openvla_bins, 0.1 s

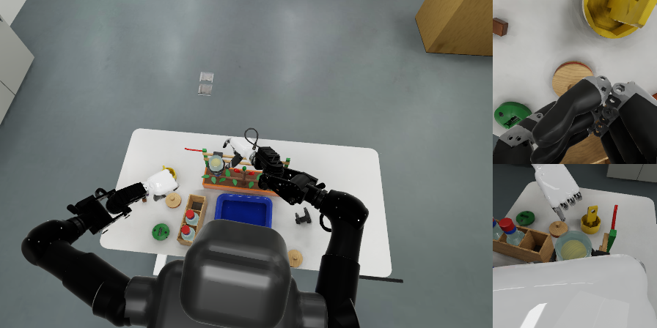R -73 -24 1070, -76 37 53, -13 -89 43, 71, tips -37 113 194, -31 204 193, -41 131 146, -61 134 136, -82 139 129. L -301 114 1172, 11 57 81, 77 -57 29, 35, tips 52 109 186, 56 179 197, 56 125 144, 76 130 135, 97 134 126. Camera 1180, 2 -44 -90

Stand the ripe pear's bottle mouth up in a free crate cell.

129 128 129 127 128 129 190 128 128 128 128 128 128 128 128 128 128 128 128 128 128 128 128 128 128 128 128 128 107 128 128 128 128 128 128 128 128 128 128 128 128 128 128 128
